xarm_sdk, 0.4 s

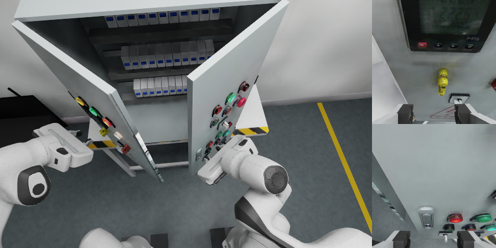R 307 -119 426, 52 40 -76, 62 -78 2, 46. L 404 344 449, 55 -49 -68, -66 -75 2, 43. Camera 68 -13 1174, 44 -2 -90, -9 -100 -2
right.set_servo_cartesian([307.3, -118.8, 426.0, 178.7, -40.8, 39.4])
right.set_gripper_position(505)
left.set_servo_cartesian([404.4, 343.9, 449.4, 178.3, -47.3, -39.7])
left.set_gripper_position(464)

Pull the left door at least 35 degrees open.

right.set_servo_cartesian([300.9, -107.2, 426.3, 179.7, -39.3, 40.2])
right.set_gripper_position(526)
left.set_servo_cartesian([395.7, 331.8, 452.0, 179.8, -46.1, -41.9])
left.set_gripper_position(497)
